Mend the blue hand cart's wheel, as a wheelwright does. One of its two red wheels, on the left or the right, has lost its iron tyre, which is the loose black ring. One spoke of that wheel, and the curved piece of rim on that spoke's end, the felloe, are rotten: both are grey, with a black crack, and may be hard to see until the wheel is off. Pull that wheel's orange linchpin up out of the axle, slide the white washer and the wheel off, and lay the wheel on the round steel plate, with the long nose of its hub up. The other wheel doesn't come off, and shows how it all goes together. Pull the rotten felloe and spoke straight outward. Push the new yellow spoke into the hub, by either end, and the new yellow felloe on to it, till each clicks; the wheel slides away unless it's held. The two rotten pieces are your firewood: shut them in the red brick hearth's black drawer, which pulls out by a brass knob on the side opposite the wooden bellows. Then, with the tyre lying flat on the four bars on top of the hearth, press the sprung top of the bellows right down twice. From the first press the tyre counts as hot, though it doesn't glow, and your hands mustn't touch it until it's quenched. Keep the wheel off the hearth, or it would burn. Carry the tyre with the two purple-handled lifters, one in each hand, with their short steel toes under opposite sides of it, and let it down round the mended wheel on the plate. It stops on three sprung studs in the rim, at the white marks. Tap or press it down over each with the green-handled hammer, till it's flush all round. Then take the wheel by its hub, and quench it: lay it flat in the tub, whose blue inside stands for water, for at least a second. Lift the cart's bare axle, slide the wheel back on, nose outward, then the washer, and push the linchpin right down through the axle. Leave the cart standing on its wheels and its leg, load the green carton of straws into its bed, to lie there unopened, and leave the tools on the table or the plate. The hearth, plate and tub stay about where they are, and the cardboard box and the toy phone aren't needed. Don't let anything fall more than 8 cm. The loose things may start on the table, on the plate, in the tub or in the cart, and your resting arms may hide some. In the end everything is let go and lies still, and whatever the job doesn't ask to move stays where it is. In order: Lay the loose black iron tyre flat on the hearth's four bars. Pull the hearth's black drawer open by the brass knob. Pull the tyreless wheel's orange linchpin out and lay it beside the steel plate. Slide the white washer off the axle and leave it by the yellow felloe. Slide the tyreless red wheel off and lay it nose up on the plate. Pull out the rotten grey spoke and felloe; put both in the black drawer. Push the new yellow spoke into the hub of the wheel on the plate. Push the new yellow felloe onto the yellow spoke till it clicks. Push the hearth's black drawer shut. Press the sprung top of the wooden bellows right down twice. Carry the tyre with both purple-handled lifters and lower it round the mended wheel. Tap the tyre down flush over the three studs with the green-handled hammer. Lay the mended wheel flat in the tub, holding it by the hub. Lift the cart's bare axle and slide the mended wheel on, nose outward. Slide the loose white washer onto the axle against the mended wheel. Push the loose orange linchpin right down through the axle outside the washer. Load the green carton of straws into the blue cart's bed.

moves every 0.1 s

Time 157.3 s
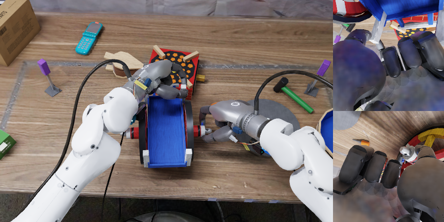C556 R527690364465594502497501400027e595652247 L513674389565576508486502599013e425659275

R498499498 L501502498
R498499498 L501502498
R498499498 L501502498
R498499498 L501502498
R498499499 L501502498
R498499499 L501502498
R498499499 L501502498
R498499499 L501502498
R498499499 L501502499
R498500499 L502502499
L502502498
L501502498
L501502499
L501502499
R499500499500499500519 L501502498
R499500499500499500519 L501502498
R500500500500500500517 L501502499
R504501502 L502502499
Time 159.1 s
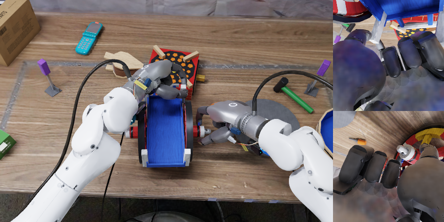C556 R525690363464593502499501400041e595652247 L513674389565576508486502599012e425659275

R504501503 L502502498
R504501502 L501502499
R505501502 L501502499
R520498504 L501502499
R536496505500500498500 L501502499
R535491519502495488500 L501502498
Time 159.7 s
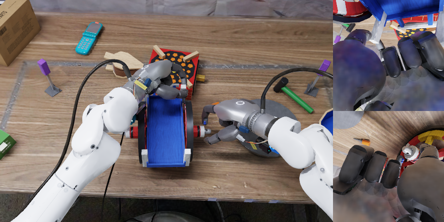C556 R531689364467594500501501400042e598650250 L513674389565576508486502599012e425659275

R524485530503490480500 L501502498
R510483540505487478500 L501502499
R506489544506486477500 L501502499
R504496545505486477500 L501502498
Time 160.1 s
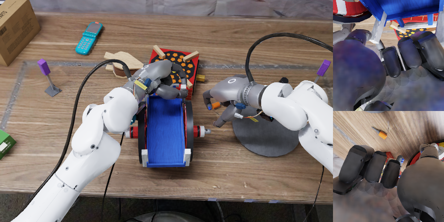C556 R534686376496600501521502402042e602644270 L513674389565576508486502599012e425659275

R505499546504487477500 L501502498
R505507543504487479500 L501502499
R503514540504487480500 L501502499
R503522532503490483500 L501502498
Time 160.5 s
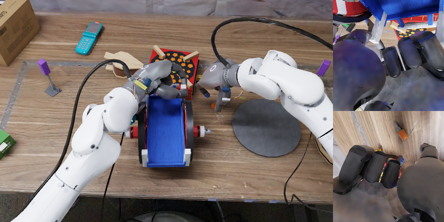C556 R535691391525597507540497408042e598639290 L513674389565576508486502599012e425659275

R502525525503492486500 L501502498
R503522517502495490500 L501502499
R503517512501497493500 L501502499
R503507508500499496500 L501502498
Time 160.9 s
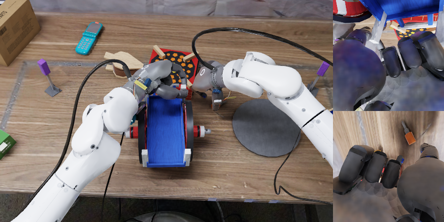C556 R535699396536593512547493412042e593637297 L513674389565576508486502599012e425659275

R504502505 L501502498
R505499504 L501502499
R505500503 L501502499
R504500503 L501502498
R504499503 L501502498
R505499503 L501502499
R505500503 L501502499
R505500503 L501502499
R505500503 L501502498
R505499503 L501502498
R505499503 L501502499
R504499502 L501502499
R504499502 L501502499
R504499502 L501502499
R504499503 L501502499
R504499503 L501502499
R504499502 L501502499
R503499502 L501502498
R503499502 L501502498
R503499502 L501502499
R503499502 L501502499
R503499502 L501502499
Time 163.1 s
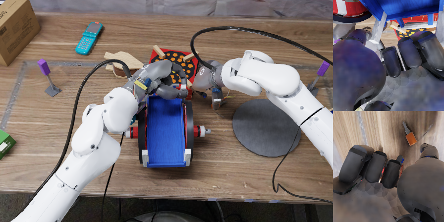C556 R535699397537592511547492412042e593637298 L513674389565576508486502599012e425659275

R503500502 L501502499
R502500501 L501502499
L501502499
L501502499
L501502499
R505508502500501500490 L501502499
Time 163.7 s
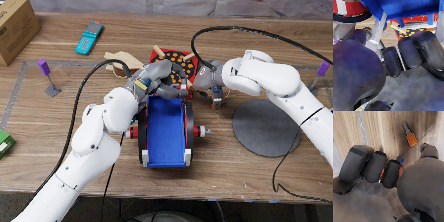C556 R536699397537592512546493412040e593637298 L513674389565576508486502599012e425659275

R510515504500502500490 L501502499
R512520502 L501502499
R510522500500501500500 L501502499
R507519499 L501502499
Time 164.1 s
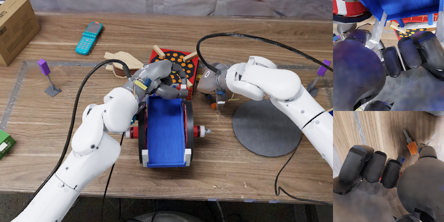C556 R540705399537592512544494411034e593638297 L513674389565576508486502599012e425659275

R505516498 L501502499
R502509498 L501502499
R500505498 L501502499
R499503498 L501502499
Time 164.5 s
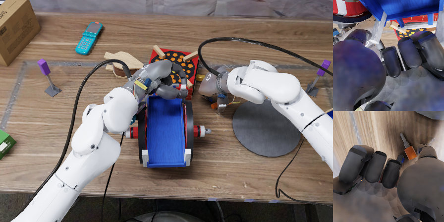C556 R541708399537592512544494411034e593638296 L513674389565576508486502599012e425659275

R499502498 L501502499
R499502498 L501502499
R499502498 L501502499
R499502498 L501502499
R499502498 L501502499
R499502499 L501502498
L501502499
L501502499
L501502498
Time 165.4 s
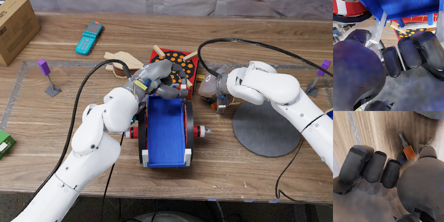C556 R541708399537592512544493411034e593638296 L513674389565576508486502599012e425659275

R500500500500500500467 L501502499
R500500500500500500467 L501502499
R500500500500500500490 L501502498
R500500500500500500490 L501502499
R500500500500500500490 L501502499
R499486499499501502490 L501502499
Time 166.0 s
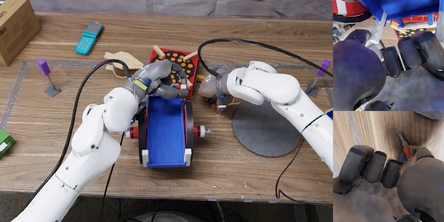C556 R540708398537592511544493411012e593638296 L513674389565576508486502599012e425659275

R499473498499501503490 L501502498
R498469493497503511490 L501502498
R497473487495505519490 L501502499
R501478483493506521490 L501502499
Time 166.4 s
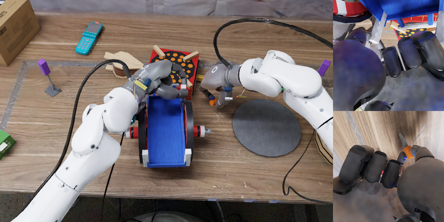C556 R538697394518598503541496409012e597637293 L513674389565576508486502599012e425659275

R501481482493506521490 L501502498
R500481482494506521490 L501502498
R499481481493505521490 L501502499
R499482480493505522490 L501502499
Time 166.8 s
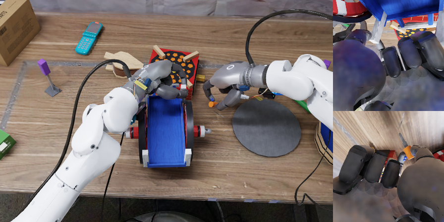C556 R535688386485599494535499406012e602638285 L513674389565576508486502599012e425659275

R500482482493506522490 L501502498
R501484480492506521490 L501502498
R500484480492506521490 L501502499
R499484480493506521490 L501502499
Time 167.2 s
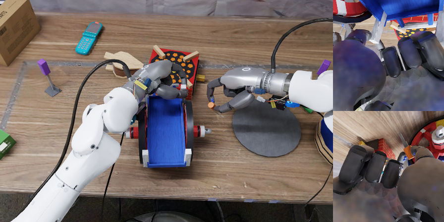C556 R533680378454588487528500404012e605640276 L513674389565576508486502599012e425659275

R499485480493506521490 L501502498
R498485479492506522490e505504475 L501502498
R497484480492506522490e503505475 L501502499
R499488480492505519490 L501502499
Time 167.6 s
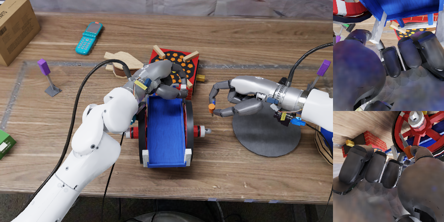C556 R532673371428567484520498402012e605643266 L513674389565576508486502599012e425659275

R497487481493504519490 L501502498
R497496485495503515490 L501502498
R498506489497503510490 L501502499
R500512495498502505490 L501502499
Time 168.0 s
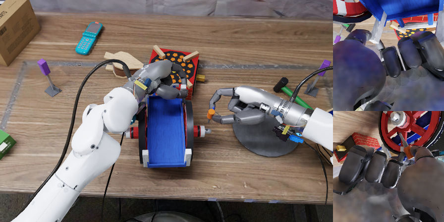C556 R530672365416552483517496402012e603646260 L513674389565576508486502599012e425659275

R500513498 L501502498
R500508500 L501502498
L501502498
R499498501 L501502499
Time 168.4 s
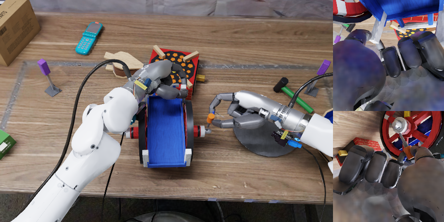C556 R530675365416551483516495401012e602647260 L513674389565576508486502599012e425659275

R499498501 L501502499
R499498501 L501502498
L501502498
L501502499
L501502498
L501502498
R500502500500500498490 L501502499
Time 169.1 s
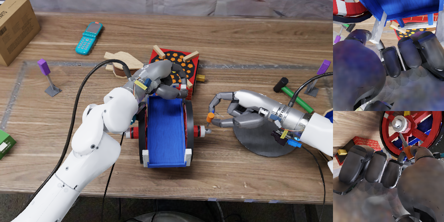C556 R530675365416551483516495401012e602647260 L513674389565576508486502599012e425659275

R500504499500500497490 L501502499
R501505499 L501502498
R501506499 L501502498
R501506499 L501502498
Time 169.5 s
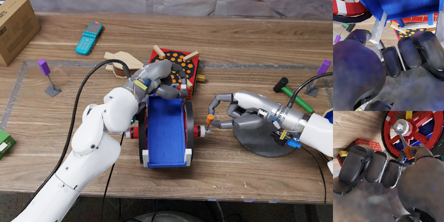C556 R530677365417553483516495401012e602647260 L513674389565576508486502599012e425659275

R500506499 L501502498
R500507500 L501502499
R500507500 L501502499
R500508500 L501502498
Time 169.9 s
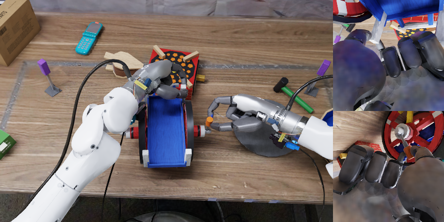C556 R530679365417553483517495402012e601647260 L513674389565576508486502599012e425659275

R501508501 L502502498
R501506501 L502502498
R501505501 L501502498
R501506501 L501502498
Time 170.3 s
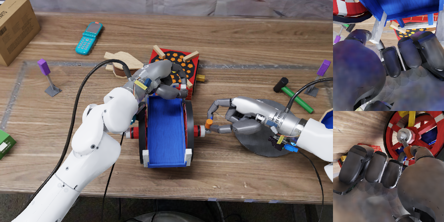C556 R530682365417553483517495402012e601648261 L513674389565576508486502599012e425659275

R501507501 L502502498
R501507501 L502502498
R501507501 L501502498
R501507500 L501502498
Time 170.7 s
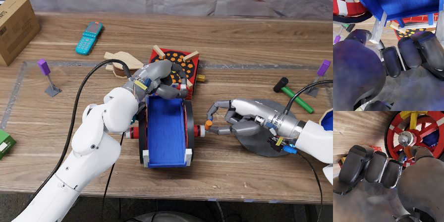C556 R530683365417553484517496401012e600648262 L513674389565576508486502599012e426659275

R501507500 L502502498
R501506500 L502502498
R501506500 L502502498
R501506499 L502502498
R501506499 L503502497
R501506499 L503502497
R501506499 L503502497
R501506499 L503502497
R501506499499500498523 L503502497499501500523
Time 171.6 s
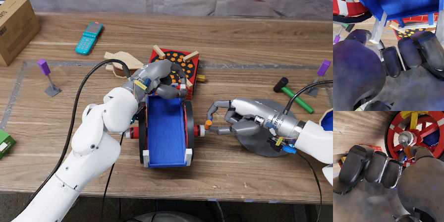C556 R530684365416553484517496401013e599649262 L513675389564576508485502599013e425659275

R501506499499500498523 L503502497499501500523
R501505499499500499516 L503501498499501500516
R501502499 L503496499
R501502499 L503496499
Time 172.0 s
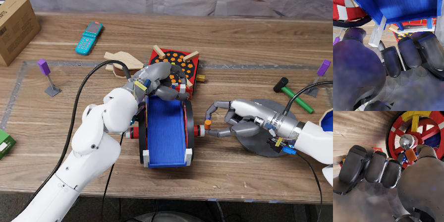C556 R530685365417553484516495401030e600648262 L513676388564577507486503599030e425659275

L503496499
L504496499
R509488501 L496483498
R518477503 L487470497
R529465501 L468469495503504504500
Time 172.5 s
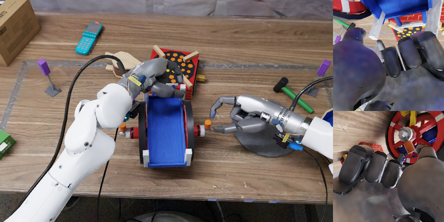C556 R534679365416552483517495402030e603646261 L508670387563577505487503599030e421657275

R533460496 L454476492504507509500
R533459492 L444483491504507511500
R531462490 L443486490504508511500
R526469491 L442490490503508511500e454473489
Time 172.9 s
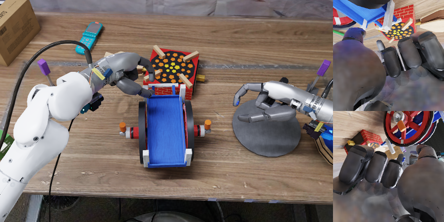C556 R546662362416552483517495402030e611638256 L487665383551586502499498600030e405650272

R522475492 L441492490503507511500e456470487
R516482494 L440496490504507511500
R512487496 L441499489503507511500
R506494497 L440502489502506510500
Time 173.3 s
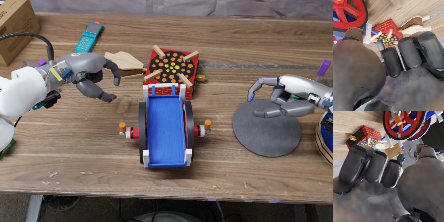C556 R552655360417553483517495401030e614634254 L464665379538593501511495599030e390638267

R503498499 L441502489503506510500
L440503489503506510500
L441502488502506509500
L441502489502506509500
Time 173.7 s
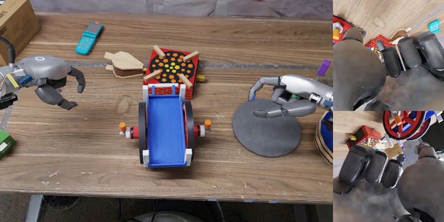C556 R552655360417553483517495402030e615634254 L440666374524597501521493597030e382628261

L442502489502506509500
L442503489502506509500
L442505489502506509500
L442511489502506510500
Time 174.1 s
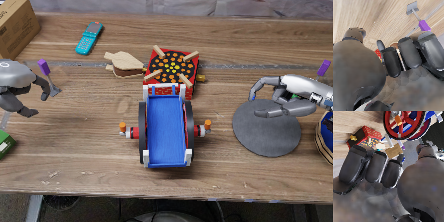C556 R552655360417553483516495401030e615634253 L417669370511599503532494595030e378621259

L444515489502506510500
L448521489502506509500
L450525490502506509500
L455527491502506508500
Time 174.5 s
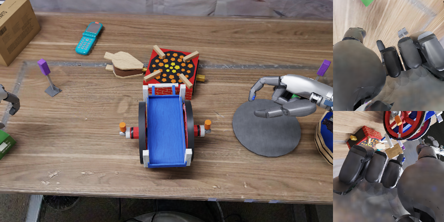C556 R552655360417553483517495401030e615634253 L394679366495600506541497591030e377618260

L460527492502506507500
L469523494502505506500
L476519496502504504500e497491506
L485513497502504502500e496487504
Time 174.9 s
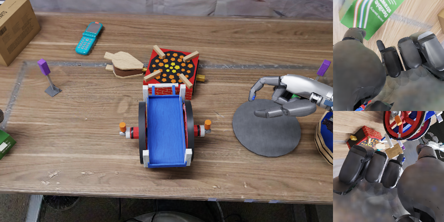C556 R552655360417553483517495401030e615634253 L381688364487599510547497588030e377617263

L487513494500503503500
L496508496
L502502499
L503499501
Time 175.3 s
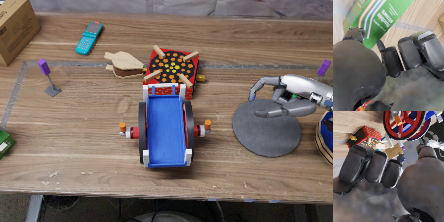C556 R552655360417553483517495401030e615634253 L378690363485598510549499587030e376616264

L503499500
L503499500
L503499500
L503499500
L503499500
L503499500
L503500500
